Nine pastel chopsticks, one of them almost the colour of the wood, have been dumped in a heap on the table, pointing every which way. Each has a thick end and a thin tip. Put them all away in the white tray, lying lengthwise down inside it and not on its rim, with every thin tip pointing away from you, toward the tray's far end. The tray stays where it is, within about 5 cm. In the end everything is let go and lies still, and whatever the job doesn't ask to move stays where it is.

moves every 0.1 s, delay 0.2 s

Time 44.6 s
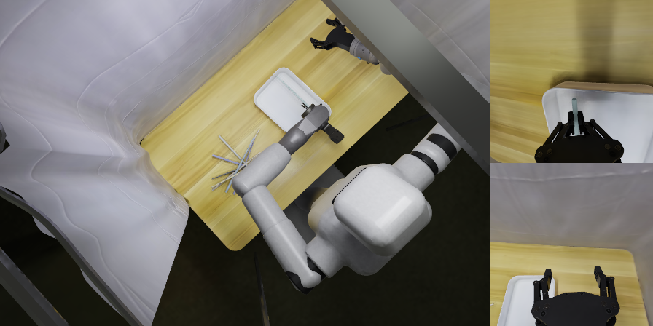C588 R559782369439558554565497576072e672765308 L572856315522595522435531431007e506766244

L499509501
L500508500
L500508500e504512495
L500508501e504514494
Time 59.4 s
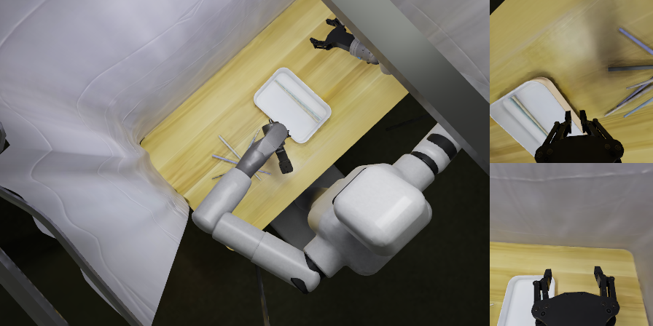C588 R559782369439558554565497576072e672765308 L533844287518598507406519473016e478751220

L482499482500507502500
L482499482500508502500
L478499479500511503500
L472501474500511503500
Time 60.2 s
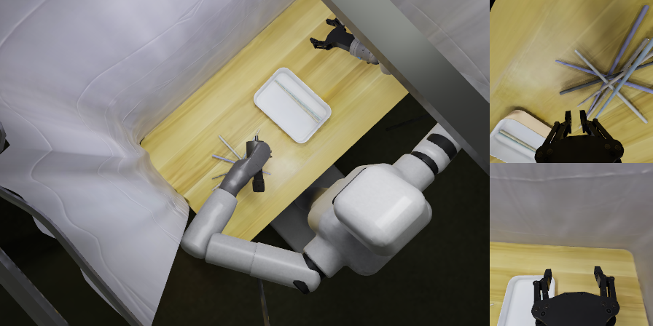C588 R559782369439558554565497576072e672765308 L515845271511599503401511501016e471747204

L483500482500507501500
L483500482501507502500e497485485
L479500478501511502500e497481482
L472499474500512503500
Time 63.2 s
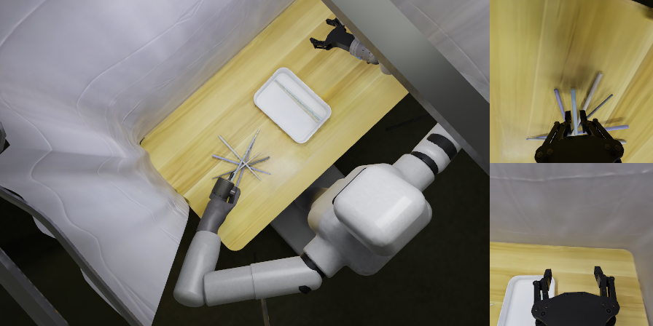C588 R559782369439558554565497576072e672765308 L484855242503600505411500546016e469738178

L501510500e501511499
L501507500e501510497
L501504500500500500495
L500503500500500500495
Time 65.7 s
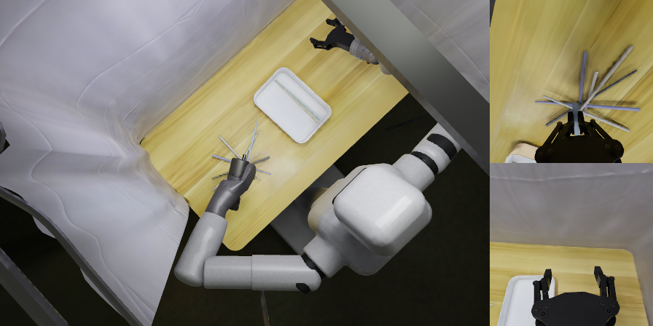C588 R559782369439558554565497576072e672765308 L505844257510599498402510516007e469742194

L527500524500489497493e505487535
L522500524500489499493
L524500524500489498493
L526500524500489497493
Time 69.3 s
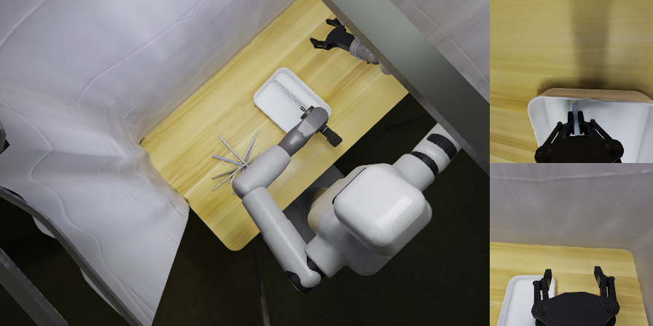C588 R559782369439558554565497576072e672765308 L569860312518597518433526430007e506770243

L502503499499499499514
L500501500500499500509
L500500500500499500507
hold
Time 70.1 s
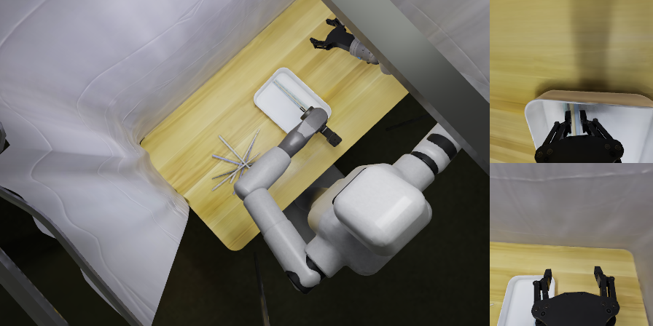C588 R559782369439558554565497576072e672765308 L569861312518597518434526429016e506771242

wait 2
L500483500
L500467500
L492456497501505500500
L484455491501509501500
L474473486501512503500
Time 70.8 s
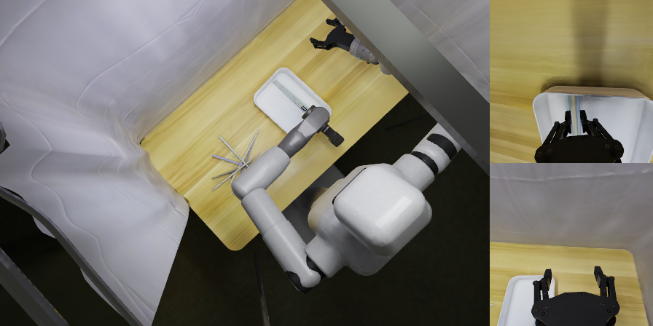C588 R559782369439558554565497576072e672765308 L569851310519597517433525431016e503768241

L471490483501515503500
L474500483500512503500e480481491
L475501484500512502500e482479491
L472501481500515503500
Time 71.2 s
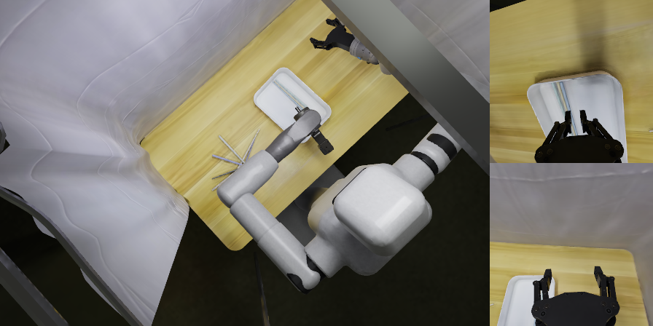C588 R559782369439558554565497576072e672765308 L558844302519597513419523446016e492760236

L473502484500512503500
L475501484500512503500
L472501481500514503500
L475501484500512502500
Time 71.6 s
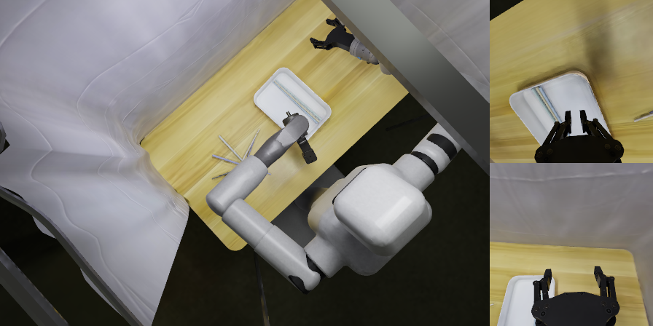C588 R559782369439558554565497576072e672765308 L548845295518598510409520462016e485754231

L475501483501512502500
L473502481501514503500
L475502482500511503500
L476501483500512502500
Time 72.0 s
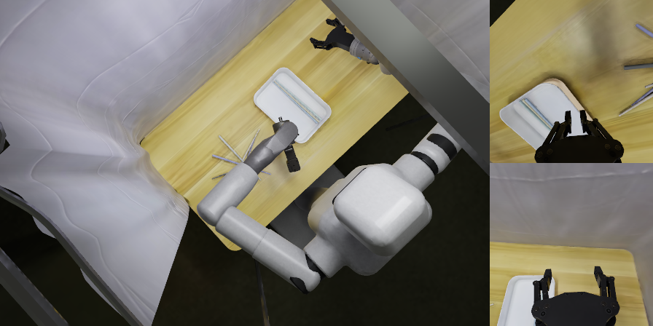C588 R559782369439558554565497576072e672765308 L537845288516598507404517480016e480751224

L473501480501515502500
L475501483501512502500
L476501482500511502500
L473502480501514502500
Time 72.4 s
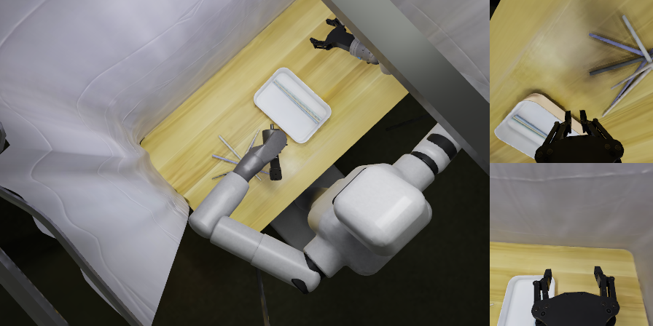C588 R559782369439558554565497576072e672765308 L528846281514599506401514499016e475748216

L476502482501512502500
L477501481500511501500
L474501480501514502500
L476501483501511502500e494484485
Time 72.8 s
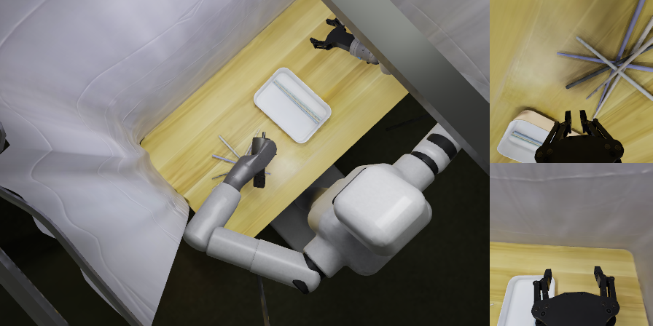C588 R559782369439558554565497576072e672765308 L519846275513599505402512515016e472746209

L478501482500511501500e495479488
L471501480501514502500
L474501481501511502500
L476501481501511501500
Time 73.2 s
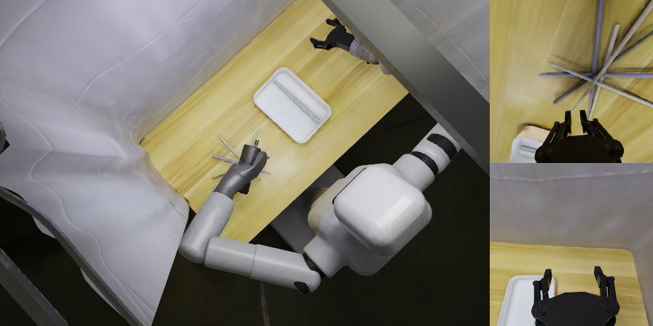C588 R559782369439558554565497576072e672765308 L509847268511599505407509534016e470741202

L474501480501514501500e498476488
L475501481501511502500e499479490
L474500482501512502500
L472501479501514501500
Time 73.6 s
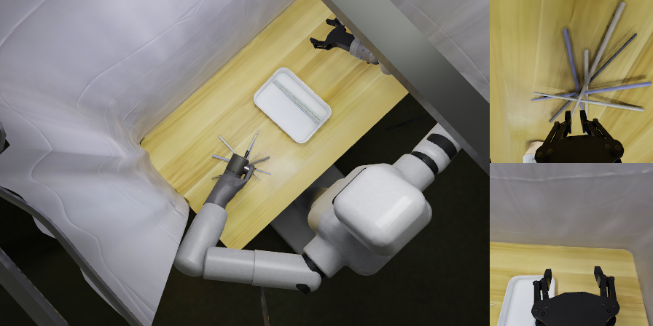C588 R559782369439558554565497576072e672765308 L498848260511599506415506553016e469735195

L475501482501511502500e499497478
L475501483501510502500e499502476
L479502484502510500500
L479502484501509500500
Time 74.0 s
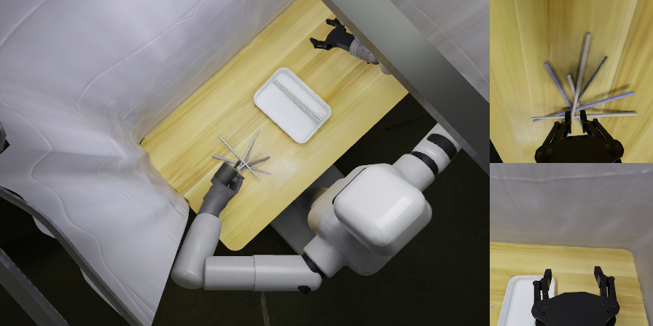C588 R559782369439558554565497576072e672765308 L490848254510599506425503566016e469731189

L483501488501506501500
L487504492501504501500
L490507493500504500500
L491508494500503500500
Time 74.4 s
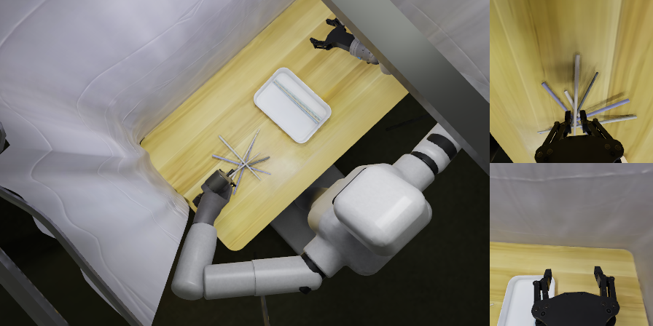C588 R559782369439558554565497576072e672765308 L484849249510599508433501574016e469731184

L493507495500502501500e500506497
L494507495500502501500
L495506496500502500500
L494506496
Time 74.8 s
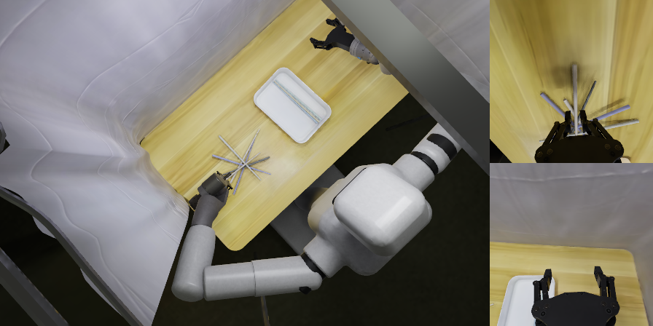C588 R559782369439558554565497576072e672765308 L481852247510599508436500577016e469732183

L494506495499502500500
L496504496
L498501498
hold
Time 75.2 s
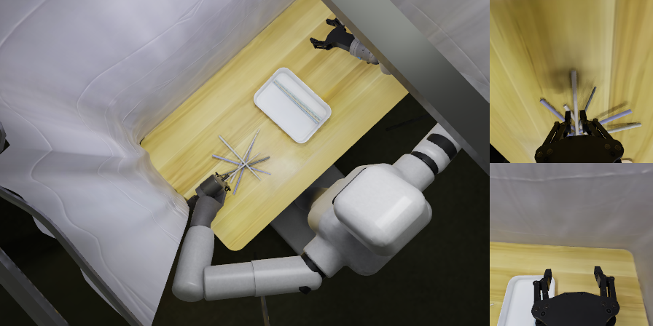C588 R559782369439558554565497576072e672765308 L480854246510599507438501578016e469733183

hold
L498510499
L497520500
L498520499
L500516499
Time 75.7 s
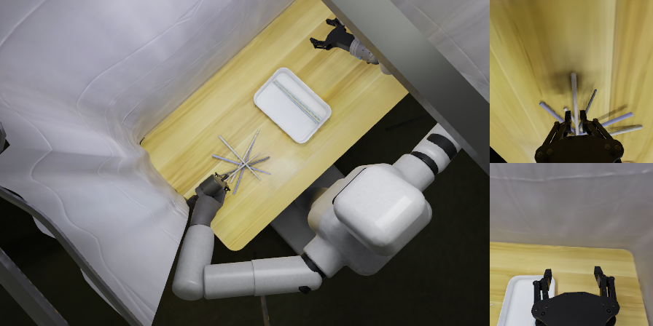C588 R559782369439558554565497576072e672765308 L479857246510599507438501578016e469734185

L500510500
L500507501
L499503501501500500494
L499502501501500500494
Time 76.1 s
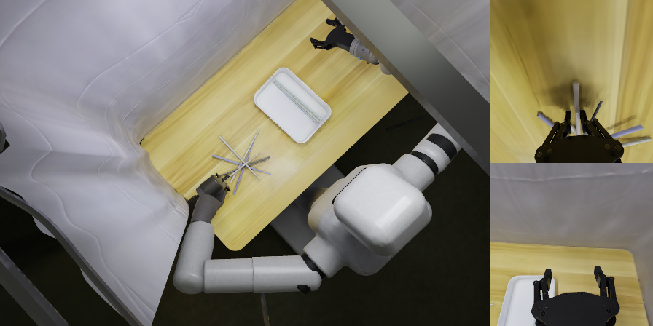C588 R559782369439558554565497576072e672765308 L479862246510599507438501578016e468737187

L498501500500500501485
L499501500500500501488
L499494500500500500493
L499487500500500500493
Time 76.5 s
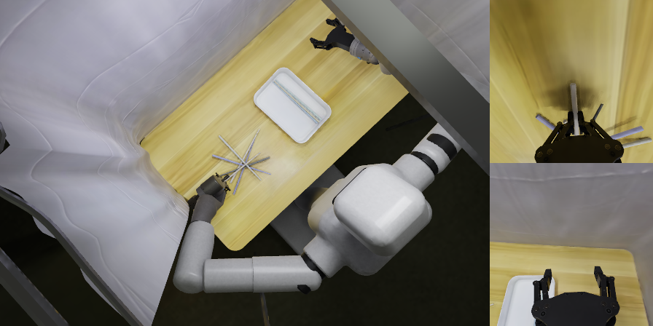C588 R559782369439558554565497576072e672765308 L479862246510599507438501578007e468736186

L498475501498500503493
L499468500496500505493
L500462502496500507493
L499460501495500508493
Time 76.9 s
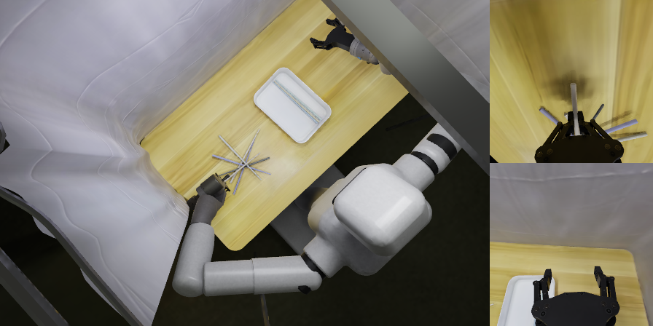C588 R559782369439558554565497576072e672765308 L479854246507600504438501578007e469732185

L500475502497501505493
L500491503
hold
hold
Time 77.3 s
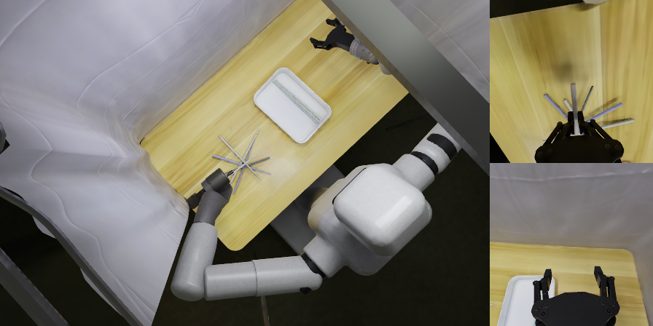C588 R559782369439558554565497576072e672765308 L479844246500600500438500578007e469727186

hold
L509500507499494499493
L518500515498489498493
L525500523498487498493
L527500525498485498493
L521500519499489498493
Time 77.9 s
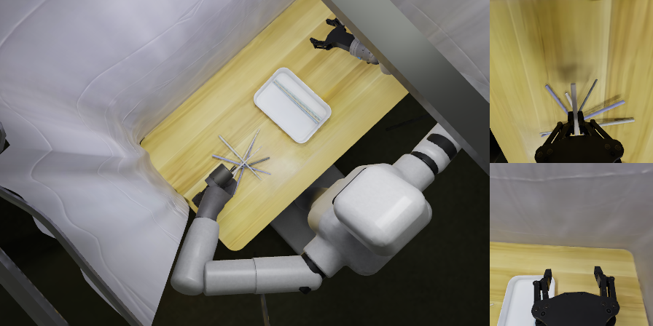C588 R559782369439558554565497576072e672765308 L487844252503600496426505567007e469730191

L520501519499489498493
L524501522499485497493
L522500520499489497493
L521500519499488498493e503507519
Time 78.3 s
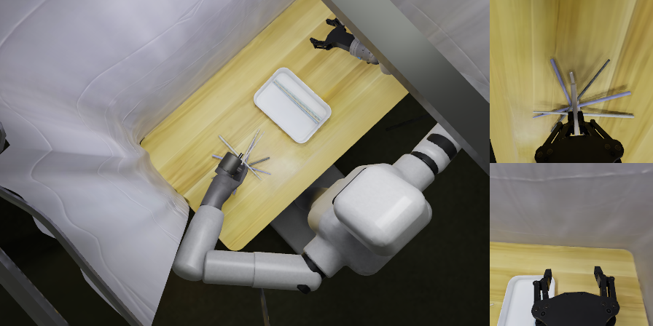C588 R559782369439558554565497576072e672765308 L496844259507600495415509552007e469736198

L524500522499485498493e504508522
L518500519499489499493
L519501519500489498493
L524501522499485497493e506505521
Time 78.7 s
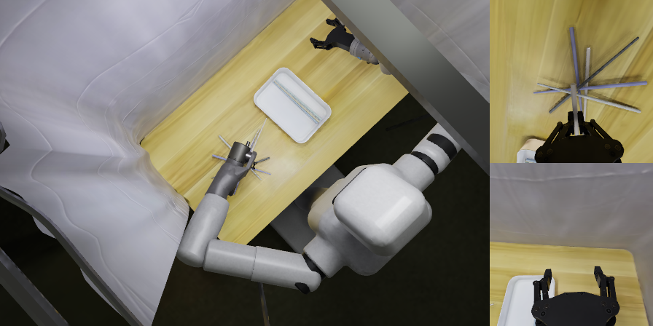C588 R559782369439558554565497576072e672765308 L504844266511599495408512537007e471739204

L522501518499488497493e506494523
L516500520500489499493
L520500522500486498493
L518500519500489498493
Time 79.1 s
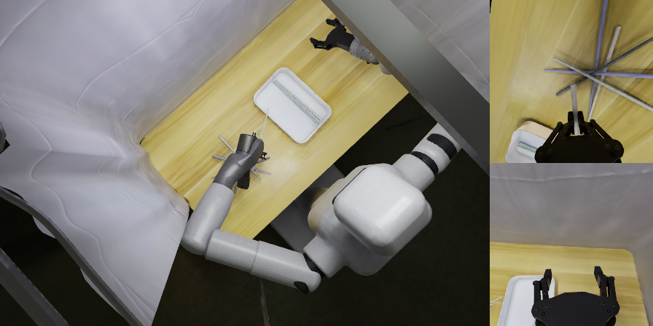C588 R559782369439558554565497576072e672765308 L515844274517598496403518516007e473741213

L519500519500488498493e509491521
L523500523500485497493e511491523
L516500519501489499493
L517501518501488499493
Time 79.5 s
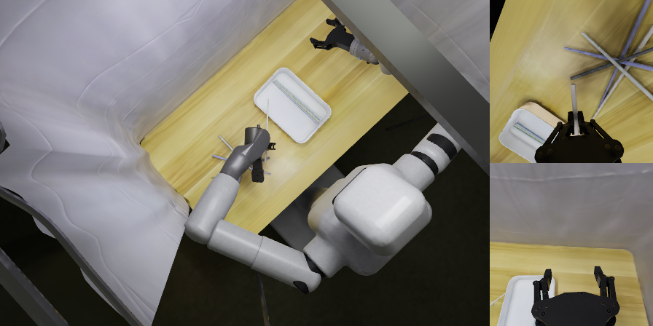C588 R559782369439558554565497576072e672765308 L524843282522598500403522498007e476740220

L523501521500485499493
L521500518500489499493
L521500519500488499493
L524500523500485500493
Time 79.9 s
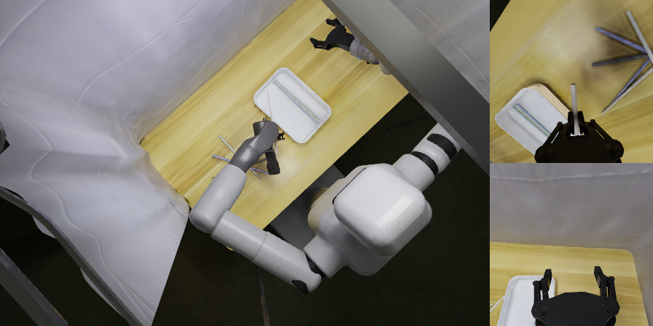C588 R559782369439558554565497576072e672765308 L533843290523597504405524480007e480740227

L522500519501488500493
L522500519501488499493
L524501522500485499493
L523500519500488500493
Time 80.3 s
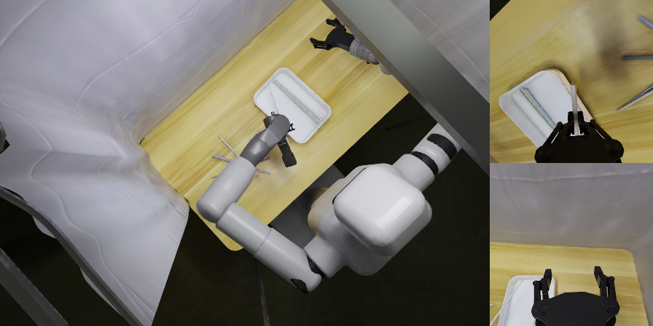C588 R559782369439558554565497576072e672765308 L540843297523597509410524464007e484742232

L522500519500488500493
L525500522500485499493e515520512
L523499519501488499493e513521509
L524501518500487499493
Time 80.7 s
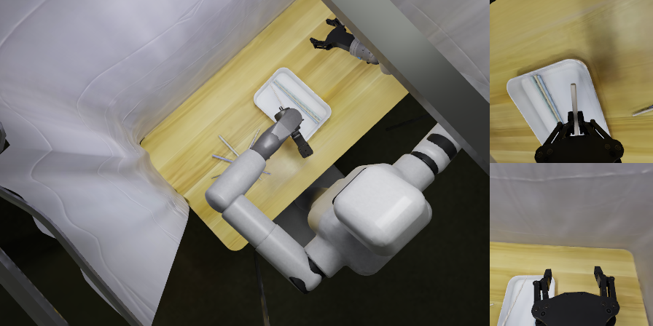C588 R559782369439558554565497576072e672765308 L551843306521597514420525445007e491747239

L525502522500484499493
L524502518500488499493
L514515510500493500493
L507525506500495500493e512526501
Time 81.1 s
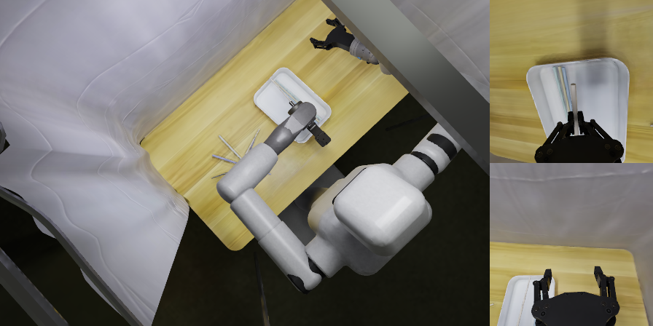C588 R559782369439558554565497576072e672765308 L560844313519597518431526433007e497755243

L504528503500497500493e510528498
L505523502499497499493
L504513502
L501511500
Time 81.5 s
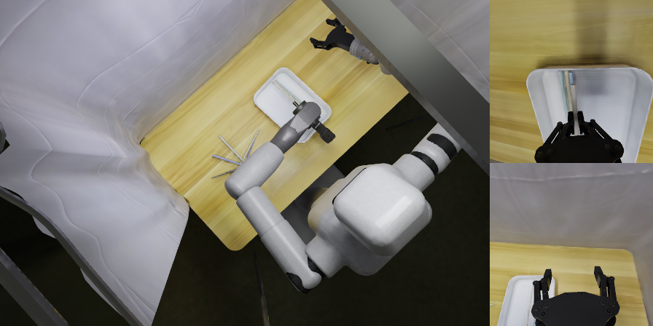C588 R559782369439558554565497576072e672765308 L562853315518597519434526430007e502761244

L499511500e503514496
L499512500e503516495
L501510499
L499509500
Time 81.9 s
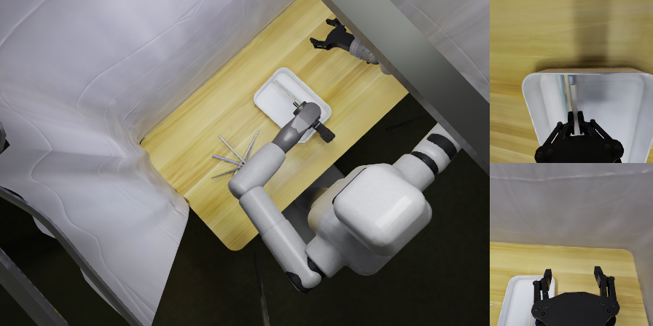C588 R559782369439558554565497576072e672765308 L562857315518597519433526430007e503765243

L500508500
L500508499
L500507499e502511495
L499504500500499500514e501510495
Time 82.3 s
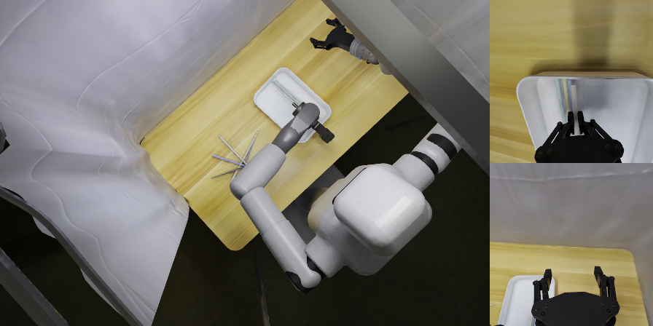C588 R559782369439558554565497576072e672765308 L562860315518597519434526430007e504768242

L500502499499499499509
L498501500500499500507
hold
hold
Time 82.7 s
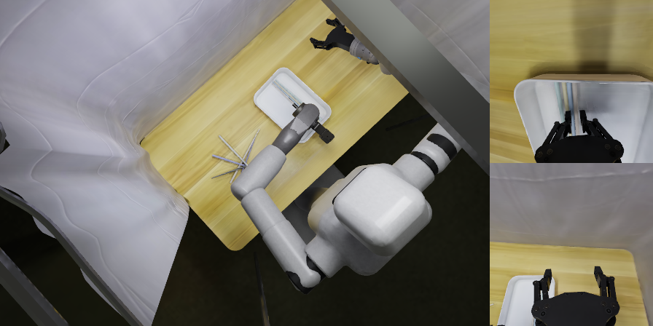C588 R559782369439558554565497576072e672765308 L562861315518597519434526430016e505770242

hold
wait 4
L501483500
L501467500
L490456498500501500500
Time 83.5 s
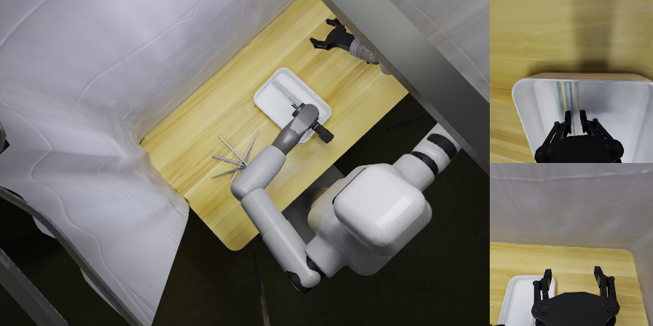C588 R559782369439558554565497576072e672765308 L562859314518597518435525429016e503768241

L479456492499501501500
L470473489498501502500
L469491486497501501500
L466501483496501501500
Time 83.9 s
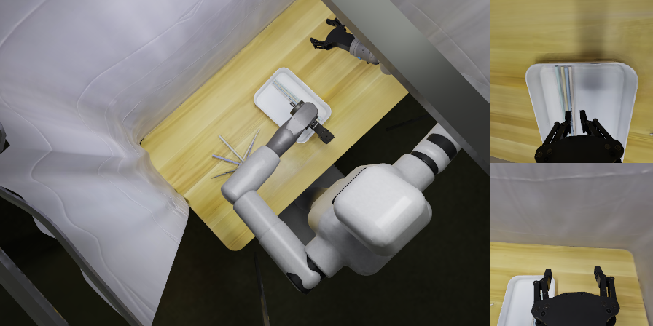C588 R559782369439558554565497576072e672765308 L554844311517597516433523429016e495762238

L477500489e487486493
L478501489498501501500e488484494
L471501486498502502500
L464503484497501503500
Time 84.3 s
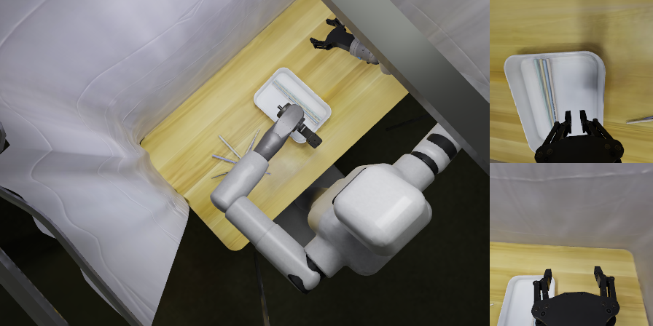C588 R559782369439558554565497576072e672765308 L544845305516598512432520429016e489758233

L477502489
L478502489498500501500
L472502485497501501500e489485491
L465502483496501502500e487482489
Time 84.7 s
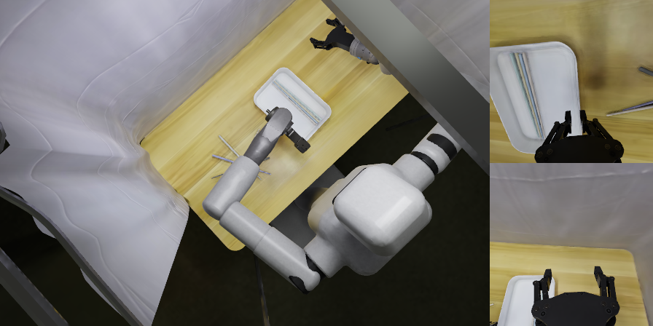C588 R559782369439558554565497576072e672765308 L535846301515599509431517429016e484754230

L475500490498501502500
L477501489498500501500
L473502485497501501500
L465503483496501502500
